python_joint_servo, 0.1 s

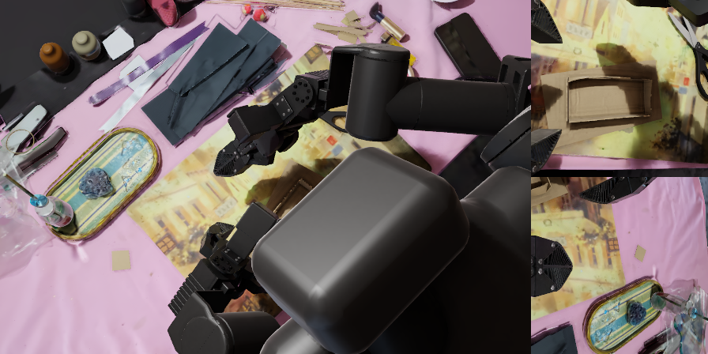R joints -3 -39 36 -125 0 43 46, 323 -13 107, 12 69 -71, 98 -17 0, 0. L joints 7 33 -57 -141 -53 77 -65, 181 29 86, 8 -41 -91, -97 -23 2, 94. Camera 90 79 1204, 15 -12 -98, -63 -78 0
right.servo_j([-0.053, -0.680, 0.624, -2.173, 0.004, 0.746, 0.800])
right.gripper.move(0.000)
left.servo_j([0.129, 0.569, -0.994, -2.469, -0.926, 1.341, -1.135])
left.gripper.move(0.094)

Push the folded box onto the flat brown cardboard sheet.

left.servo_j([0.142, 0.569, -0.957, -2.483, -0.978, 1.318, -1.189])
